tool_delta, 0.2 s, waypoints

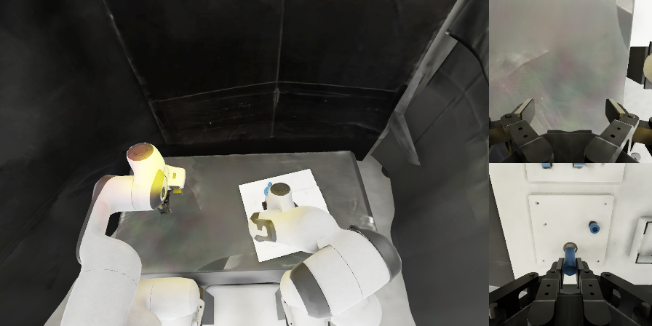R 120 1153 339, 4 98 -20, 97 1 25, 14. L -297 911 400, -2 100 1, 3 1 -100, 85. Camera 1222, -2 85 52, 100 2 0

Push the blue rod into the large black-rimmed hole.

R503500502500502500486
